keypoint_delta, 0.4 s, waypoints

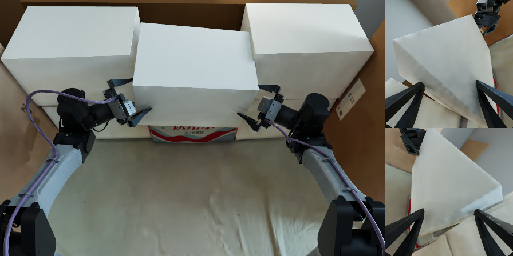R 177 617 476, -84 5 54, 38 -65 65, 90. L -140 591 470, 84 2 54, 38 70 -61, 90. Camera 941, 1 85 52, 100 -2 0

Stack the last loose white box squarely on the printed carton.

R519507497498502491495508498 L481525497500514491495526514
